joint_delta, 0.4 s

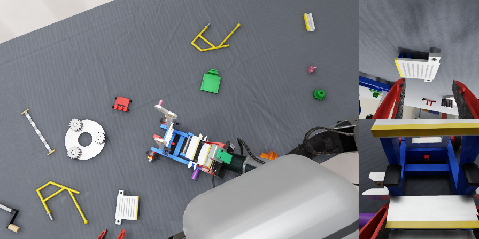R joints -22 138 -40 -115 -63 62, 265 -44 48, 64 59 -49, 67 -74 -1, 72. L joints 25 86 -28 100 36 102, 174 307 70, 43 -39 -82, 45 87 -18, 45. Camera 217 68 923, 21 -10 -97, -44 -90 0

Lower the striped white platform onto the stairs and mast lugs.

R500500500500500500460 L501502494485508521500
